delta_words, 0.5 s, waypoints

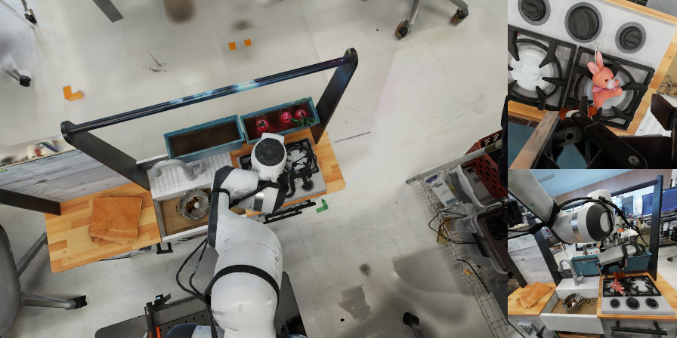R 39 989 230, 2 100 8, -83 6 -55, 72. Camera 1232, 0 97 24, 100 0 0

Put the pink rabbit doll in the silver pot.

R right 1 up 2 away 10 tipaway 1 open 1
